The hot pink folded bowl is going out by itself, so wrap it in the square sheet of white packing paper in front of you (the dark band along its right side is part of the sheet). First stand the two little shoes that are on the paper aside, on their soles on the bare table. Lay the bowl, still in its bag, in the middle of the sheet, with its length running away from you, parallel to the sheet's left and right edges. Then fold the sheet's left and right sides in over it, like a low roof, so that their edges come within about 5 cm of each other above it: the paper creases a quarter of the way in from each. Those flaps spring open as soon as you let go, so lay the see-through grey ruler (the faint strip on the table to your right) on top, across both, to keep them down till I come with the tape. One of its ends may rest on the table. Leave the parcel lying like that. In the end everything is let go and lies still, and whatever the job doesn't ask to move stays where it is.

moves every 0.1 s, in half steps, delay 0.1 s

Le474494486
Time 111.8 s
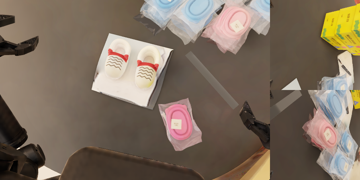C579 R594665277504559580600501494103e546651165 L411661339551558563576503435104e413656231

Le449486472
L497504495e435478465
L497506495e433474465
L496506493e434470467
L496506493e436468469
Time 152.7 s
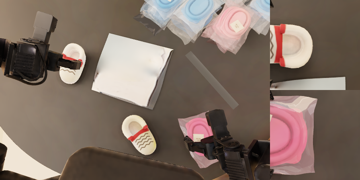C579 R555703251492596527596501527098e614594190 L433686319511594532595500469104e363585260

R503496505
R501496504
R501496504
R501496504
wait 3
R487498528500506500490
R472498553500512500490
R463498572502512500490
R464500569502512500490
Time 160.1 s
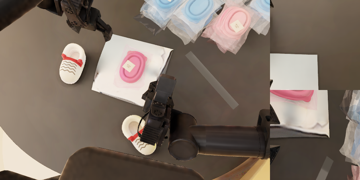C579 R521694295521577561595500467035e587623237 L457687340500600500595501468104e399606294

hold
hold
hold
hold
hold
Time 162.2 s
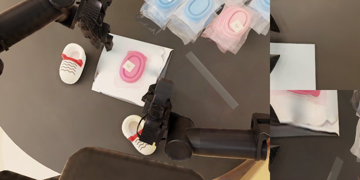C579 R521704294522577560594500466035e585627236 L463705338500600501595501469036e405613294

R498508500 L501512498
R498508500 L500510498
R499504502500500500465 L500508498498502500465
R499502502500500500465 L500506498498502500465
R500502500500500498475 L494506500500500502474
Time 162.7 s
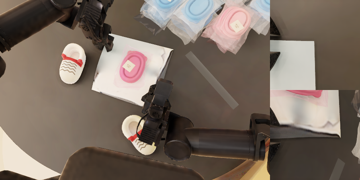C579 R520705294521576561594501466017e584628236 L465706338501600500595499468018e406614294

R502504500500500498492 L493508498500498502492
R502504500500500500492e502506491 L493508498500500502493
R502502500500500500492 L493508498499500502493
L493508498499500502493
L493508498
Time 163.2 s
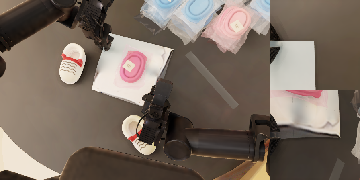C579 R520705295521576561594501466009e584628235 L465706338501600500595499468009e407614294

L493508498
L493508498
L493508498
L493508498
L493508498
L493508498
L493508498
L493508498
L493508498
L493508498
L493508498
L493508498
R500486500 L493492498
R498472500 L493478498
R495464503 L498470499
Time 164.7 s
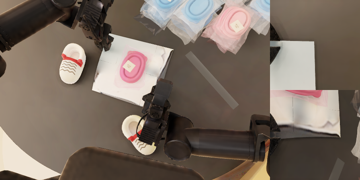C579 R521704294522577560594500466009e584628235 L465706337500600499595499468009e407613294

R490460509 L499466502
R486460512 L505468503
R483460513 L509468502
R479460514 L514470498
R473460515 L518470497
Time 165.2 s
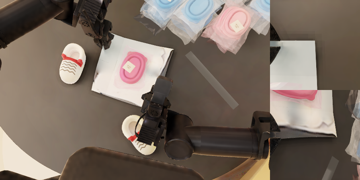C579 R519697294523577559594499466009e584624239 L466698337499600499595500469009e405611295

R471462516 L521472495
R470460518505496497492 L524474496
R473458525509492494492 L528478495
R472468520504496499492 L529480493
R465476515 L532484490e509480510
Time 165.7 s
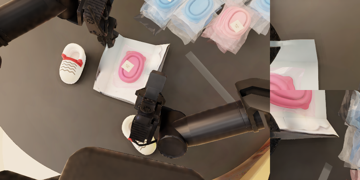C579 R514691296523577559594499465008e573608258 L471692335499600500595501469009e406610296

R461478516 L532486490e509476512
R459480517 L533488492
R459482517 L535492491
R459486517 L536498487
R461492516 L536500487
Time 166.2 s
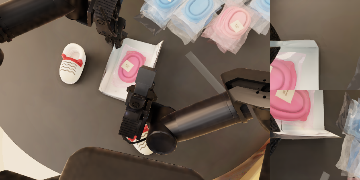C579 R507689299523577559594499466008e565604263 L478689333500600500595500469009e409607298

R463498516 L536506487e519488510
R462502514 L533510485e521484511
R464506511 L528512487
R468510510 L528514487
R469514510 L522518488
